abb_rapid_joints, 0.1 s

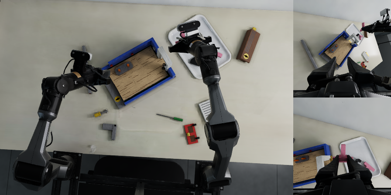R joints 13 123 -110 9 51 -10, 529 -147 174, 49 24 -84, 35 -94 -7, 25. L joints -8 88 -74 -33 56 13, 359 149 253, 41 -49 -77, -25 -87 43, 35. Camera 127 -26 1315, 14 1 -99, 7 -100 0
T_ROB_R: MoveAbsJ [13.3,123.2,-109.9,9.5,51.5,-9.6], vmax, fine, tool0;
T_ROB_R: g_MoveTo 25.5;
T_ROB_L: MoveAbsJ [-7.8,87.9,-74.1,-33.2,56.0,12.9], vmax, fine, tool0;
T_ROB_L: g_MoveTo 35.3;

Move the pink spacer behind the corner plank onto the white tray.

T_ROB_R: MoveAbsJ [13.4,134.2,-118.2,1.1,50.3,1.4], vmax, fine, tool0;
T_ROB_R: g_MoveTo 0.0;
T_ROB_L: MoveAbsJ [-3.3,81.4,-64.5,-19.6,54.6,9.0], vmax, fine, tool0;
T_ROB_L: g_MoveTo 36.4;
